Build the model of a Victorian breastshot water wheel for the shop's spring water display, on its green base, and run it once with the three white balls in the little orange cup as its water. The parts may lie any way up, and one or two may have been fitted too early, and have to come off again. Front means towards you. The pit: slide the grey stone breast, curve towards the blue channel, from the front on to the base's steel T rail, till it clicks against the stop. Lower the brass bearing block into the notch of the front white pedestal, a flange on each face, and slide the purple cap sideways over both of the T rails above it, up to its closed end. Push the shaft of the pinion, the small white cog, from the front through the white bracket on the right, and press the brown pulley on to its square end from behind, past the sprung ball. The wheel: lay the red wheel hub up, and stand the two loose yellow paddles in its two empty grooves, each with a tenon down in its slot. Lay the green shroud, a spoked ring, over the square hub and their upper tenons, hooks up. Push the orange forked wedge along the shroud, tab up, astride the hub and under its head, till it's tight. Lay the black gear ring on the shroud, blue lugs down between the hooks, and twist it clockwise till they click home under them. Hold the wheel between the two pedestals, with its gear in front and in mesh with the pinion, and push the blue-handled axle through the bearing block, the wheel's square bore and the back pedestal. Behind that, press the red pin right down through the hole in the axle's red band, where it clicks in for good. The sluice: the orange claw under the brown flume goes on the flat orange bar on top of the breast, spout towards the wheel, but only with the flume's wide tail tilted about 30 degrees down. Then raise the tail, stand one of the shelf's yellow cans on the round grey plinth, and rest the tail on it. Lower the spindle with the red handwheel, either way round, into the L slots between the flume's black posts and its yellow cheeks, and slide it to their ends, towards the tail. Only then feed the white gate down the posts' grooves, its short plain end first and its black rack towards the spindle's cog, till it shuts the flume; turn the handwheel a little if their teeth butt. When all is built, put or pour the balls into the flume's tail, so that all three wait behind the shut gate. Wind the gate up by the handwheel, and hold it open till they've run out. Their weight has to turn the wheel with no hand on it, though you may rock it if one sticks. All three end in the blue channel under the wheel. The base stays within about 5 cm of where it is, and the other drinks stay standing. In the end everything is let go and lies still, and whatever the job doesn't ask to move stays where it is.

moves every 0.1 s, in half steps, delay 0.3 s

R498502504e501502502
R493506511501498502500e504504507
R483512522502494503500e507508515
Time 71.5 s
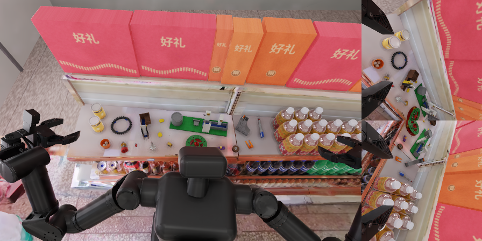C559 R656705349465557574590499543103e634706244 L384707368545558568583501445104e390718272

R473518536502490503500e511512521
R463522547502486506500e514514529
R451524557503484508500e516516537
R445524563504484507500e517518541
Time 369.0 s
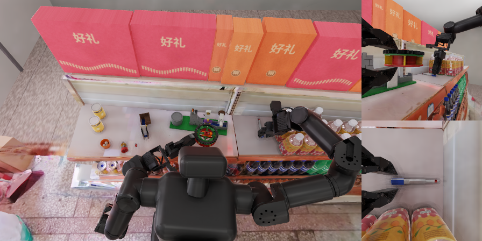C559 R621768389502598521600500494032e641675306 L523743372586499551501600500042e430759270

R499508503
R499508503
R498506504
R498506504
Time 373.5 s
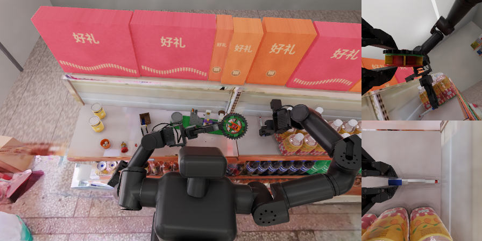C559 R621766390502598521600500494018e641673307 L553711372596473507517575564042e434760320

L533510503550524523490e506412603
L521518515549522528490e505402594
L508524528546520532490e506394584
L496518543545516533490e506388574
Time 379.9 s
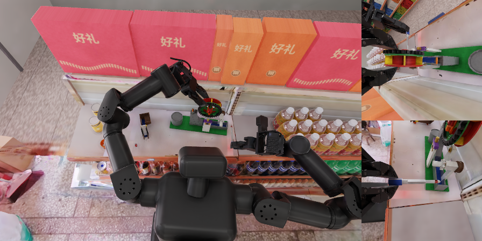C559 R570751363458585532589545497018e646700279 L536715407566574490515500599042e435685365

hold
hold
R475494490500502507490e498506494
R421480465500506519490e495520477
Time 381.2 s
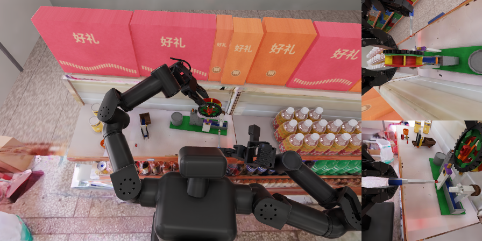C559 R550744352445576535580560494018e645705272 L536715407566574490515500599042e435685365

R472504515498500508490e508478531
R451512527496502512490e514460560
R439520531494504513490e511448578
R439524527496502512490e506448584
R449524520498502508490e501458573
R467518511499502506490e498474549
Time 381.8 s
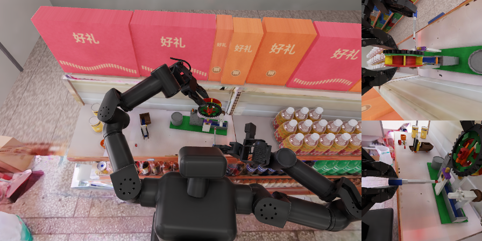C559 R542745357440572535574566492018e646700279 L536715407566574490515500599042e435685365

R486510500e498488520
hold
hold
hold
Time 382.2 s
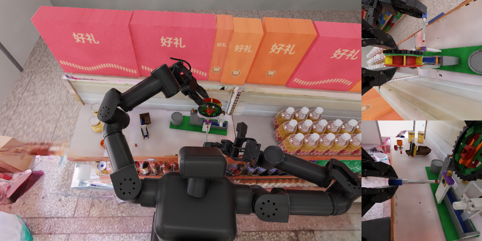C559 R534748361436569536570571489018e646693291 L536715407566574490515500599042e435685365

hold
hold
hold
L500504500
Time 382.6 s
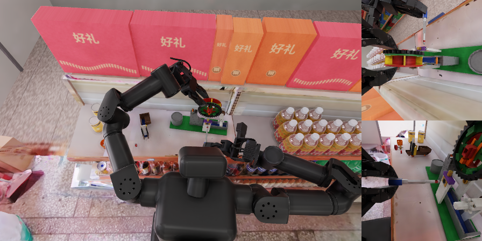C559 R533749361436568536570571489018e646693292 L536715407566574490515500599042e435685365

L500506500
L499508498499500498490
L501508497
L501508497
L502508496
L502508496
L501510494
L501510494499500498490
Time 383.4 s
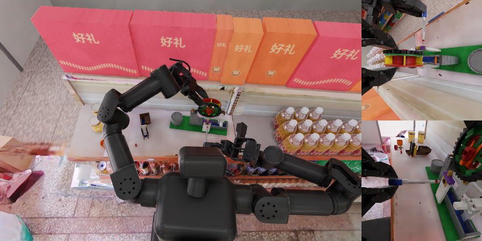C559 R533749361436568536570571490018e646693292 L536716408567574490515500599042e435686365

L501508494
L501506494
L501506494
L501508494496502498490
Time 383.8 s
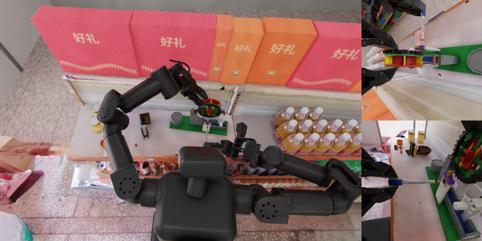C559 R533749361436568536570571490018e646693292 L535717408567574491514499599042e434687365

L503510493
L501510494
L501508494
L501508494
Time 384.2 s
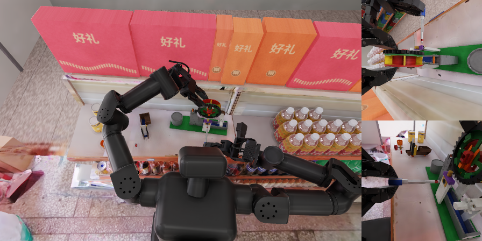C559 R533749361436568536570571490018e646693292 L535718408568573490515500599042e434688365

L503508493
L503508493
L501508494
L501508494
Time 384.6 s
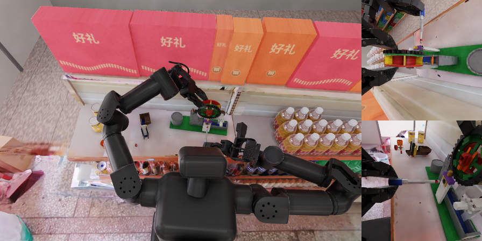C559 R533749361436568536570571490018e646693292 L535719408568573490514500599042e433689365

L501508494
L501510494
L501512494
L500500500500500500490
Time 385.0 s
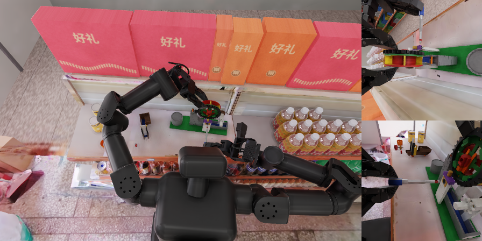C559 R533749361436568536570571490018e646693292 L535720408568573490515500599042e433690364

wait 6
L502498499
L502496499
L501494497
L501496497
hold
